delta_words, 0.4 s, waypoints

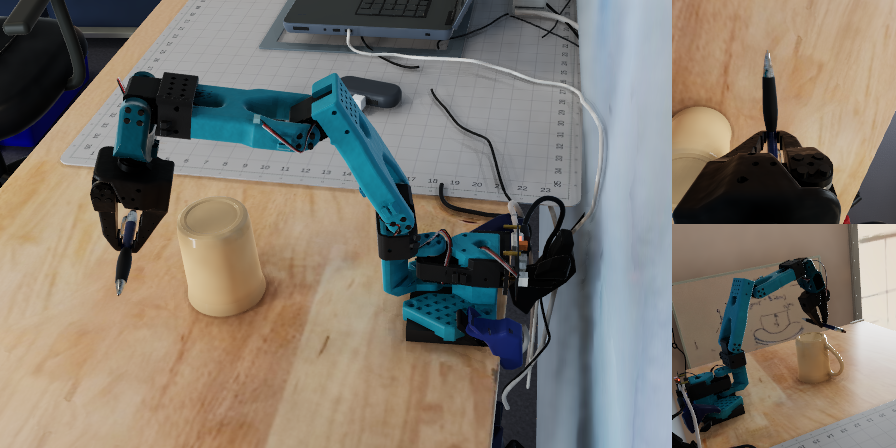R -236 489 590, -30 95 -1, -95 -30 -7, 8. Camera 596, -4 63 77, 100 7 0

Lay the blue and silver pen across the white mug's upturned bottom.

R right 30 up 22 away 27 tipnear 6 cw 23 tipright 2 close 8
